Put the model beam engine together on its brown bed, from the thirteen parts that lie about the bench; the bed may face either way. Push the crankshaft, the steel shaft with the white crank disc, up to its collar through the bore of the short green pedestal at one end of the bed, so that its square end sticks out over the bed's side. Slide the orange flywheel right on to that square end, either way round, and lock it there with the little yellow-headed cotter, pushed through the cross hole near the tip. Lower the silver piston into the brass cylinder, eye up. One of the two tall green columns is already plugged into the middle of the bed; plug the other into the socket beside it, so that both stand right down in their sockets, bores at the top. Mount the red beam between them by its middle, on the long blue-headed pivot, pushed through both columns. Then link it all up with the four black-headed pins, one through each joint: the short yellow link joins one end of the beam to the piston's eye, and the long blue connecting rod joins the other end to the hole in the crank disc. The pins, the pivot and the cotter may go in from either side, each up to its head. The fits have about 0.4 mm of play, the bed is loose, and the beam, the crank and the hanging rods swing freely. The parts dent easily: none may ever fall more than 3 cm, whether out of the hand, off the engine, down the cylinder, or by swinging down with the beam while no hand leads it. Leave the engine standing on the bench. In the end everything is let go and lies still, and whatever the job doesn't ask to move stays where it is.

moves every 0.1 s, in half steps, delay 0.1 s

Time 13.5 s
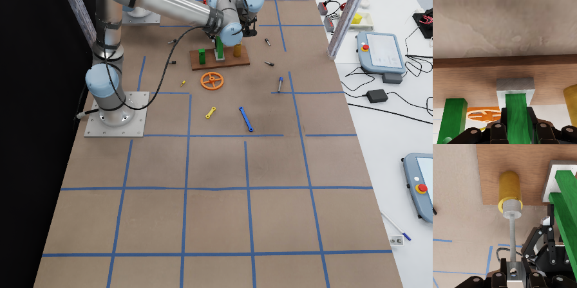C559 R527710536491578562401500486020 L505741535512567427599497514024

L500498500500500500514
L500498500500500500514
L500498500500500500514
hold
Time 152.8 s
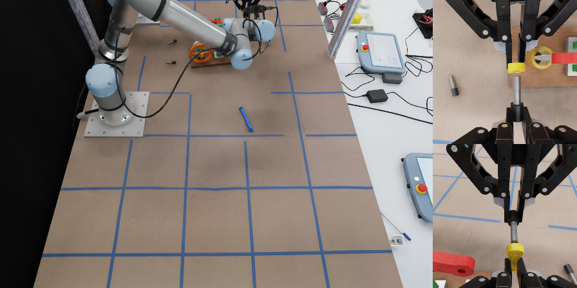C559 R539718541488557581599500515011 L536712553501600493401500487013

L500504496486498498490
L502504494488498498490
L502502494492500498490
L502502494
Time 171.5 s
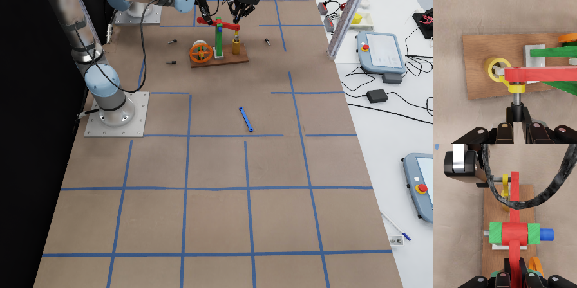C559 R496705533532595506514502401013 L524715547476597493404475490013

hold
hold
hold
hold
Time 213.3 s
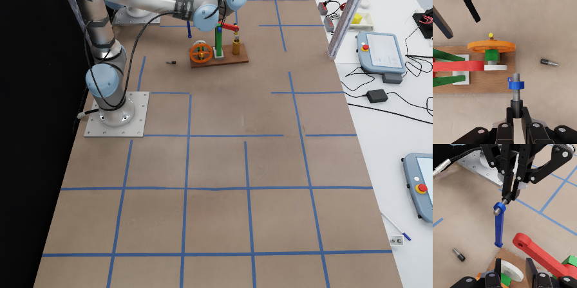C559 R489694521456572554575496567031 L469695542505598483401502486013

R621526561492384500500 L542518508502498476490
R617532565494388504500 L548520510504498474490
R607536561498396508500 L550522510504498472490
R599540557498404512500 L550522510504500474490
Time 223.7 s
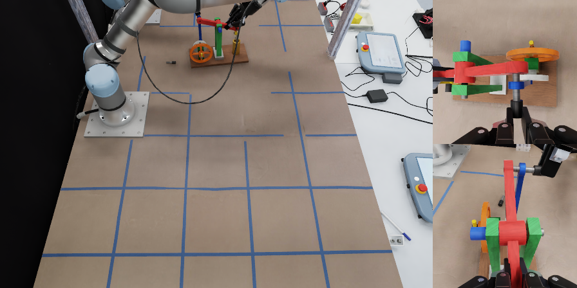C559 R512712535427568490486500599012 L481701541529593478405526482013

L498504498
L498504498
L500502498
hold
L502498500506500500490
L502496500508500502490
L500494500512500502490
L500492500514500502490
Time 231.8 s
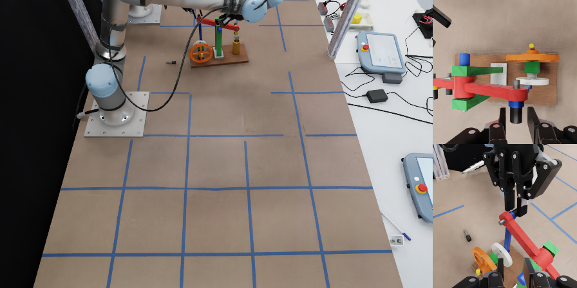C559 R504693517441565548561497579026 L482700536528595490405526484027

R476590452508560516500
R482578464506544512500
R488552478504528508500
R492532486502516504500
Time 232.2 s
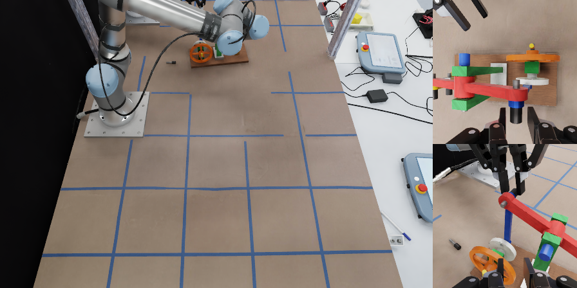C559 R500704510452559565580499559026 L482700536528595490405526484027

R496516492502510502500
R498508496
R498504498
hold
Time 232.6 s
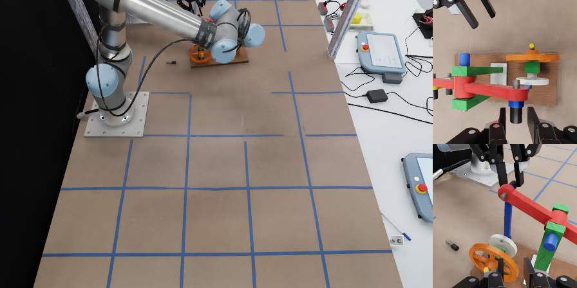C559 R500707509455558568584500555026 L482700536528595490405526484027

hold
hold
hold
L498494500
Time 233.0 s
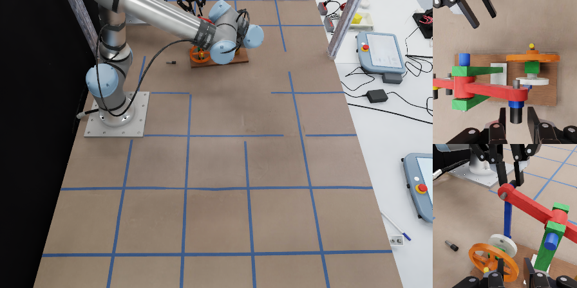C559 R500707509456557569584500554026 L482700536528595490405526484027

L496488502
L490474502500502502500
L486462502
L478462500504516504500
L470466496506526506500
L460486490512546510500
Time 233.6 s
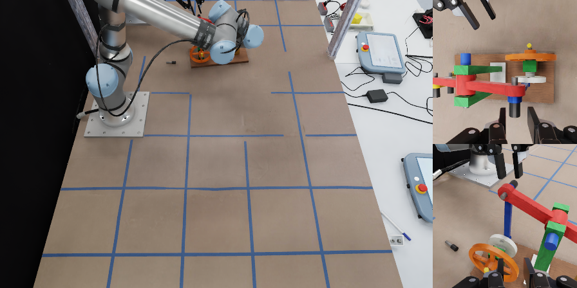C559 R500707509456557569584500554026 L481696536527596490404526486027

L452506484516562512500
L446528475520584516500
L442542469524600520500
L438546465524610524500
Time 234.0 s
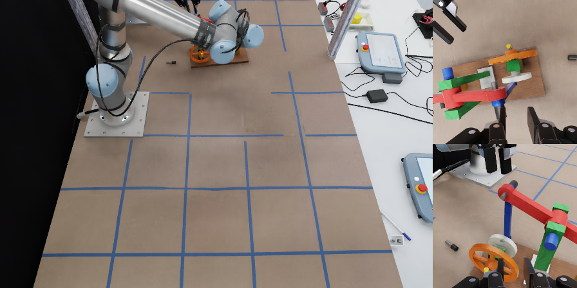C559 R500707509456558569584500554026 L475696534520597490403521511027

L436544463522618526500
L436536461518620528505
L436530461514622528505
L438544461510620528506
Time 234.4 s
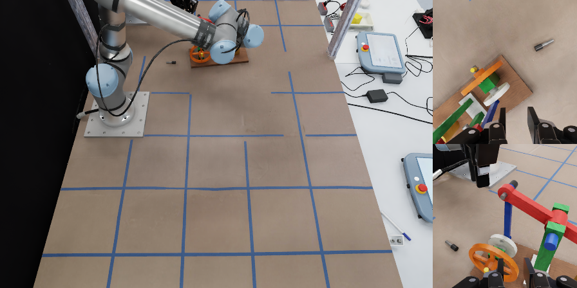C559 R500707509456558569584500554026 L468701530506600494418508557027

L440558463506616528506
L442592465500610528500
L446622467498604528500
L450652468494596528500
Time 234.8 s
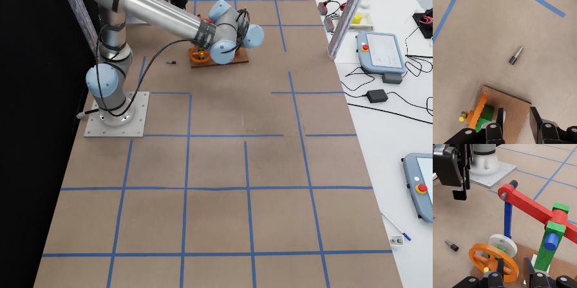C559 R500707509456558569584500554026 L461708525492600498454498589032

L452676472494588526500
L458672476494578524500
L462662480494568520500
L468630484494552516500
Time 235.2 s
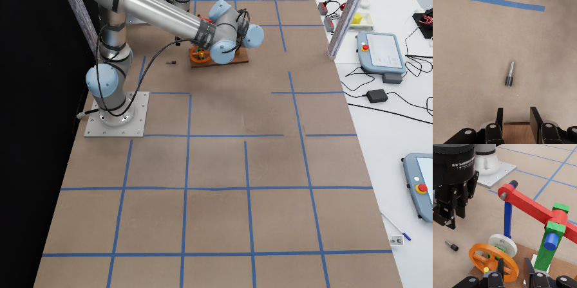C559 R500707509456558569584500554026 L456727522481598501491497600032

L474600488496540512500
L482566492496526508500
L488540496498514506500
L494522498500508504500
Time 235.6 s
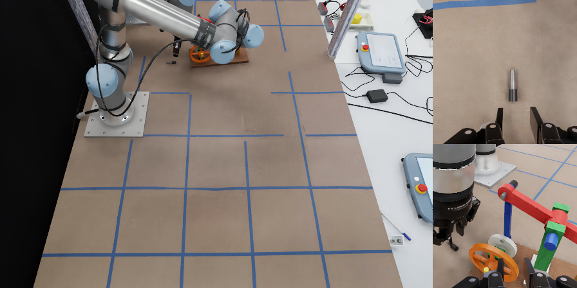C559 R500707509456558569584500554026 L453740520476597503509499600032

L496512500
L496508500
L498504500
hold
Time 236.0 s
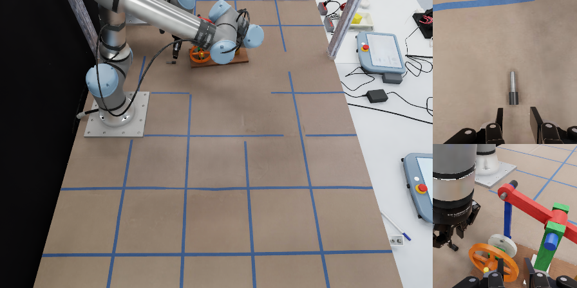C559 R500707509456558569584500554026 L452742520474597503512499599032

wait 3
L500504500
L498510500
L496522500498498500500
L494534500498496498500
L490546502
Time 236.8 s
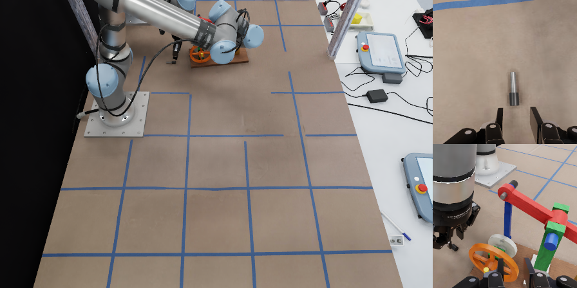C559 R500707509456558569584500554026 L452743520474597504512499599032

L490554502
L490552502
L490550502
L492538500
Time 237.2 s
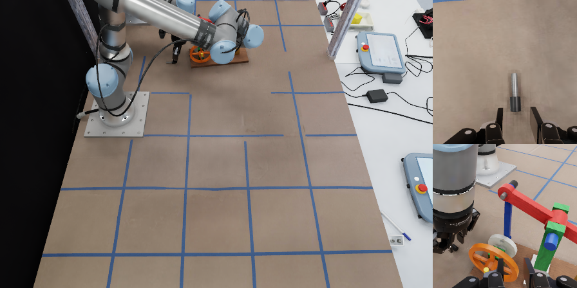C559 R500707509456558569584500554026 L451749520475597503510500599032

L492530500
L494520500500498500467
L496512500500498500467
L498508502500498500467
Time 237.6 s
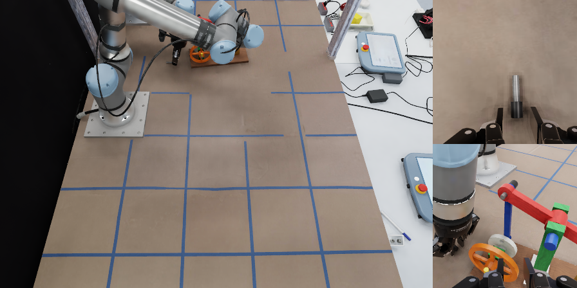C559 R500707509456558569584500554026 L450753520475597503510500599032

L498504502
L498504502500500500476
L498502500500500500487
L498502502500500502487
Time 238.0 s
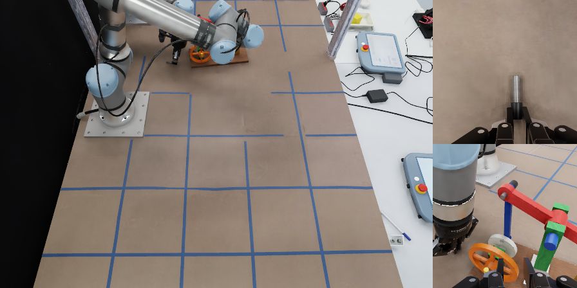C559 R500707509456558569584500554026 L450753520475597502510500600013

L498502502500500502487
L498500502
L500500502
L500494502
L500488502
L504474504500496498490
L506460504500492494490
L516448512498478486490
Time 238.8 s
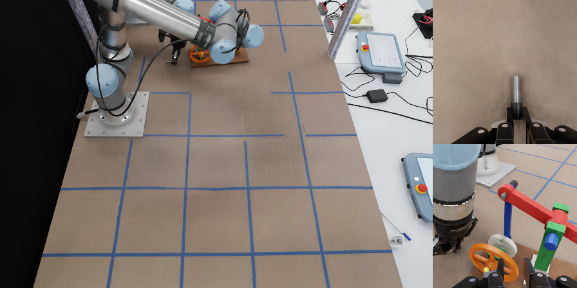C559 R500707509456558569584500554026 L449753521474597502509500600013

L522440520498466480490
L532442534494446468490
L540444544492430460490
L549450554488414452490
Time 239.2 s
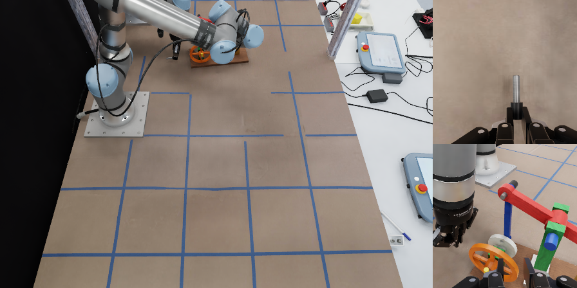C559 R500707509456558569584500554026 L452746523484599498493501600013

L555456559481404448490
L559458563475398446490
L561460567469394444490
L563460569461392446490
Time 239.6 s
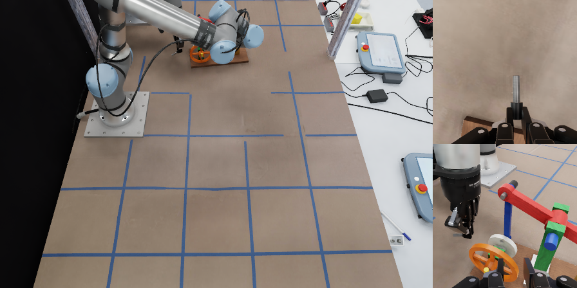C559 R500707509456558569584500554026 L458741529505599490460512591013

L563460571453392448490
L563460571446396451490
L561460571440398453490
L559460567434404455490
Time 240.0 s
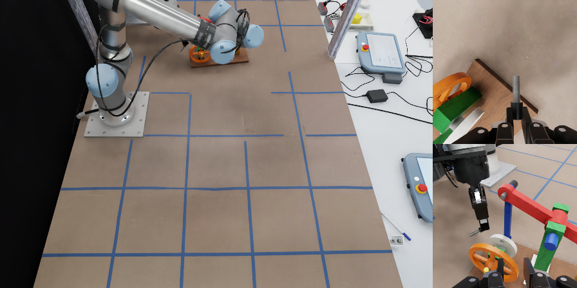C559 R500707509456558569584500554026 L465737537533592481431538562013

L559460565432408457490
L553464551436420463490
L546468540440432467490
L536474524452448474490
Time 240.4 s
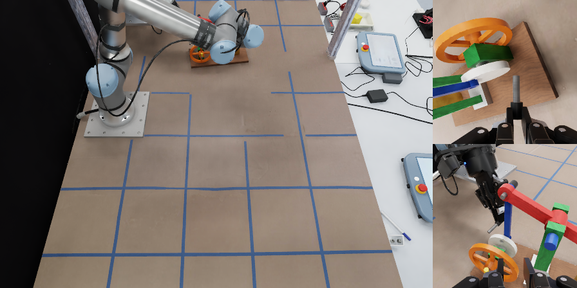C559 R500707509456558569584500554026 L472733544558578475424562519013

L528480510464460480490
L520486500476474488490
L512492492486484492490
L508496492492492496490
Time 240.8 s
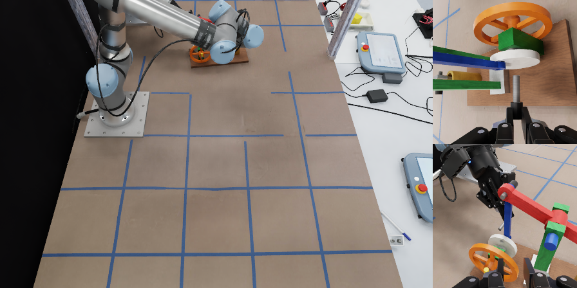C559 R500707509456558569584500554026 L476731546569568475429570494013

L506496492
L504498494
L504498496
L502498498
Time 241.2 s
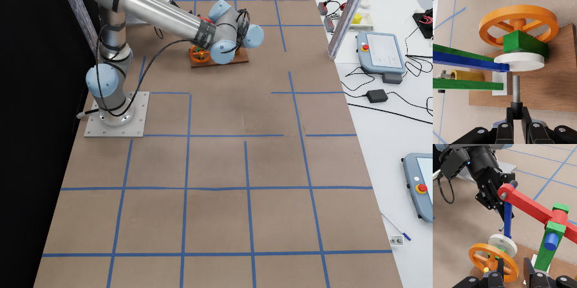C559 R500707509456558569584500554026 L477731545570567475430571490013

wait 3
L512498500496498500490
L522500500490498498490
L532502498486496498490
L538502498482496498490
L530502496486496498490
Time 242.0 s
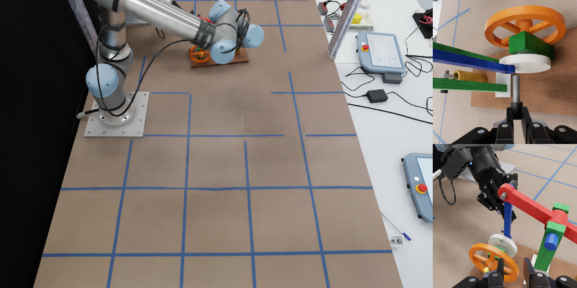C559 R500707509456558569584500554026 L479730544571565473430571487013

L522502494490498500490
L512502492
L506502492
L504502494
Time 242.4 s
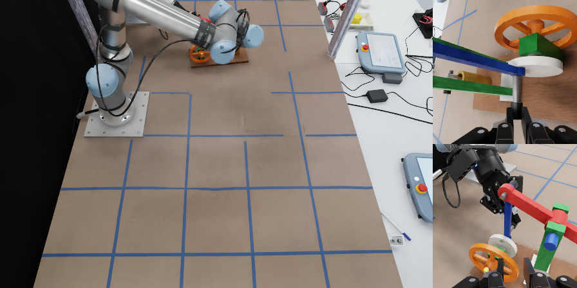C559 R500707509456558569584500554026 L482730544572563471431570483013

L504504494
L502504496
L500506496
L498506496
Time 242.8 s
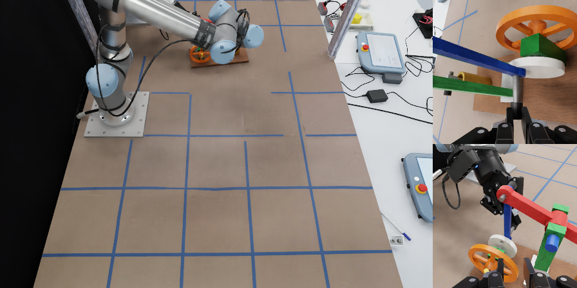C559 R500707509456558569584500554026 L483731543572563471431570483013

L496504496
L496504496
L498504496
L500504496
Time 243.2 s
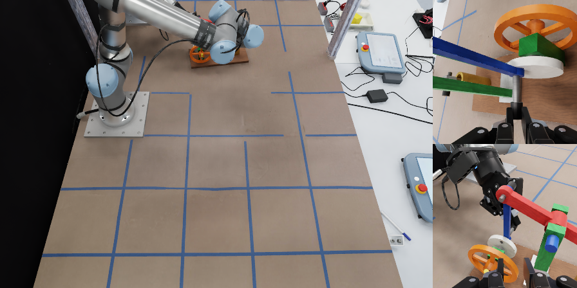C559 R500707509456558569584500554026 L482731543572563471431570483013

L502504498
L502504498
hold
L500502498
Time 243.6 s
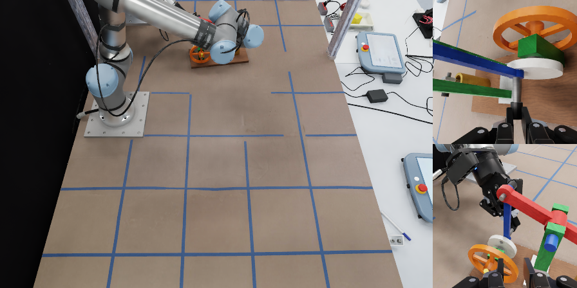C559 R500707509456558569584500554026 L483731542572563471431570483013

L498500498502500500490
L496498500506500500490
L498496500510500502490
L498494500512500502490
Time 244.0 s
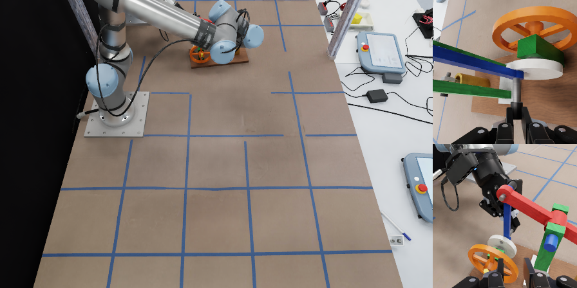C559 R500707509456558569584500554026 L482732542572564471431570483013

L500492500514500502490
L500492498514500502490
L500492498514500502490
L500494498512500502490
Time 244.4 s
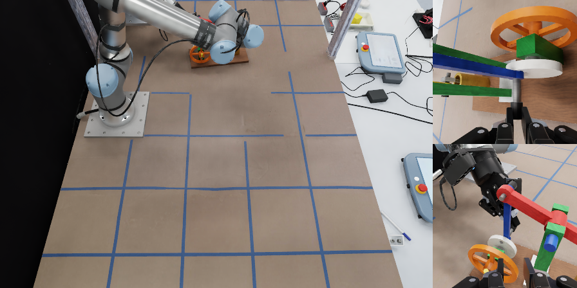C559 R500707509456558569584500554026 L482731542571566475430571487013

L500496498508500502490
hold
hold
hold
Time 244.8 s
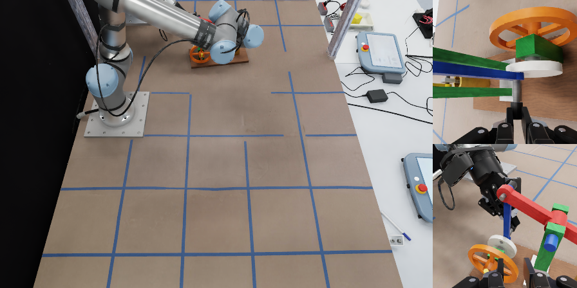C559 R500707509456558569584500554026 L482730542571567477430570490013

hold
hold
hold
hold
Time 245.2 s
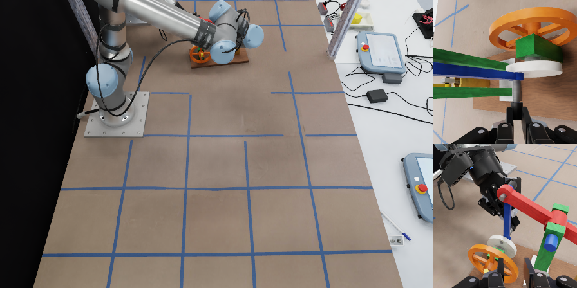C559 R500707509456558569584500554026 L482730542570567478430570490013

L498500500496498498490
L494500500492498498490
L492500498490496498490
L488502498488496498490
L490502496490496500490
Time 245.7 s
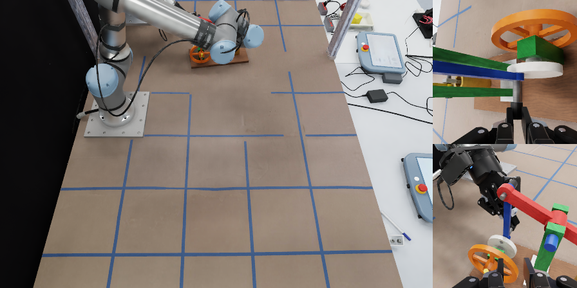C559 R500707509456558569584500554026 L482730542571566477430571488013

L492502494494498500490
L496502494
L498502494
L500504496
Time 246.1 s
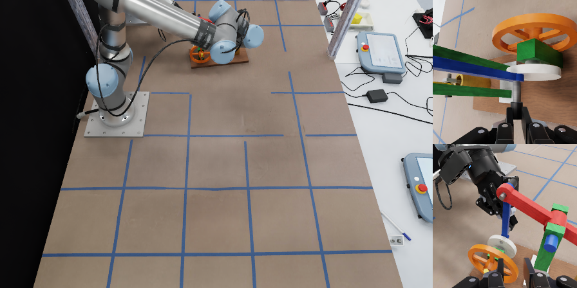C559 R500707509456558569584500554026 L481730541572565475431570485013

L502504496
L502504498
L502504498
L500504498
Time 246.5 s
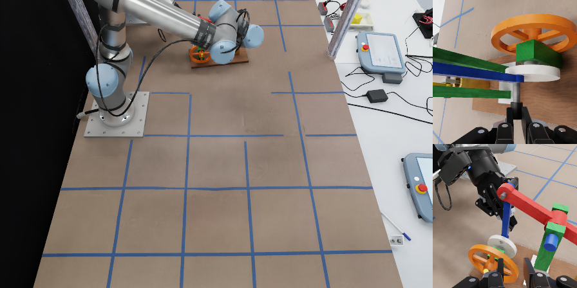C559 R500707509456558569584500554026 L481730541572565475431570485013

L498504498
L498504498
L498504498
L500502498
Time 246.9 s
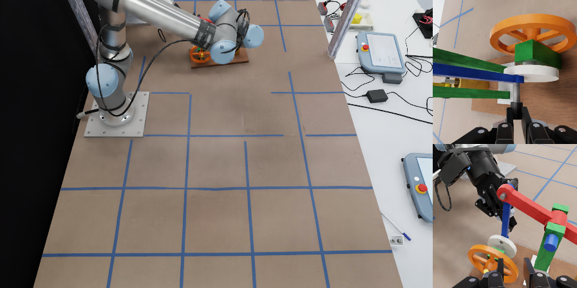C559 R500707509456558569584500554026 L481731540572565475431570485013

L502502498
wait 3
L498502498
L498500500504500500490
L498498500506500502490
L500498500508500502490
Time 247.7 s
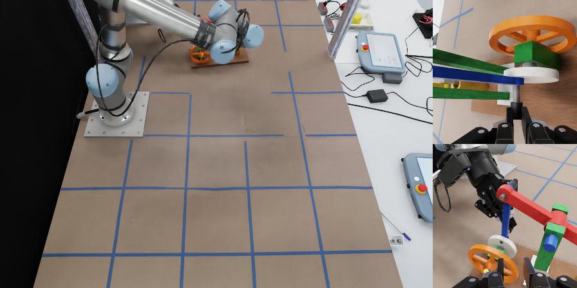C559 R500707509456558569584500554026 L481731540572565476431570485013

L500496498508500502490
L500494498510500502490
L500494498510500502490
L500494498508500500490
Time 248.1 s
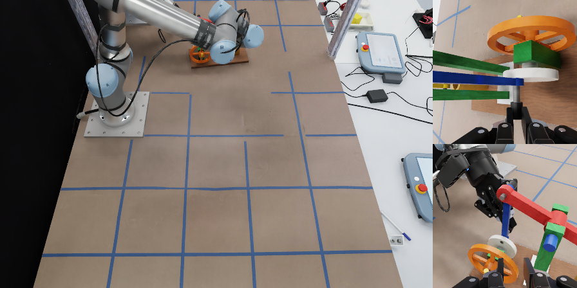C559 R500707509456558569584500554026 L481731540571567478430570487013

L500496498
hold
hold
hold
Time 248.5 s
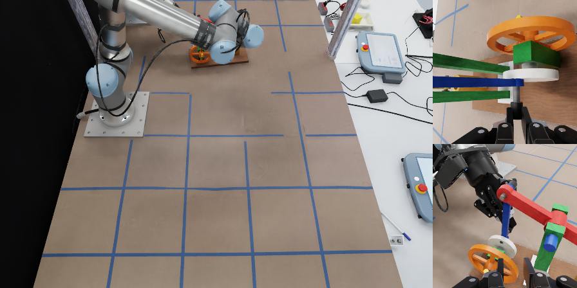C559 R500707509456558569584500554026 L481730540571567480430571489013

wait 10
L500498498502500502490
hold
L500500496
L502500494
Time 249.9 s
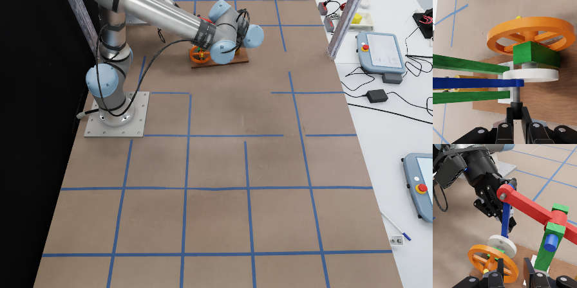C559 R500707509456558569584500554026 L481730540571568480430571490013

L502500492
L502500492
L502500492
L500500490
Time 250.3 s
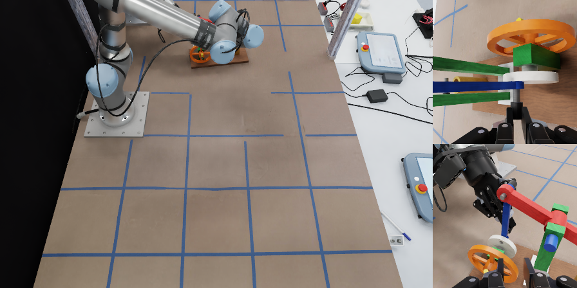C559 R500707509456558569584500554026 L481730539571568480430570490013

L500500492
L500500492
L502500492
L502500492
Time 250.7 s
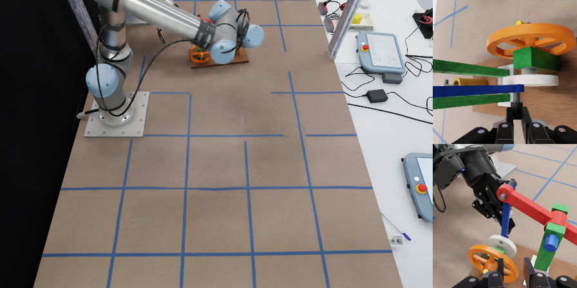C559 R500707509456558569584500554026 L481730538571568480430570490013

L502500492
L502500490
L502502490
L502502490
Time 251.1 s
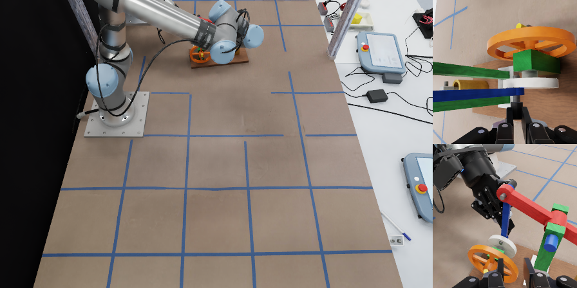C559 R500707509456558569584500554026 L481730537571568480430570490013

L502502490
L502502492
L502500492
L502500494
